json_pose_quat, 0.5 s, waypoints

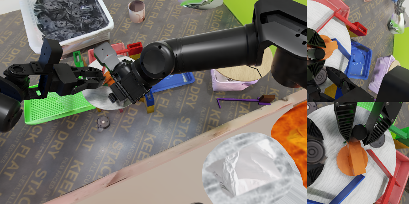R 529 11 75, 39 16 -91, 36 -93 -1, 43. L 577 59 136, 17 -80 -57, -98 -21 0, 21. Camera 169 21 705, 41 -15 -90, -34 -94 0
{"right": {"position": [0.529, 0.011, 0.075], "rotation": [0.042, -0.960, -0.178, -0.212], "gripper": 0.043}, "left": {"position": [0.577, 0.059, 0.136], "rotation": [0.290, 0.688, -0.558, 0.361], "gripper": 0.021}}

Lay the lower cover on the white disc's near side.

{"right": {"position": [0.529, 0.011, 0.085], "rotation": [0.042, -0.960, -0.178, -0.214], "gripper": 0.058}, "left": {"position": [0.576, 0.058, 0.136], "rotation": [0.291, 0.688, -0.559, 0.360], "gripper": 0.000}}
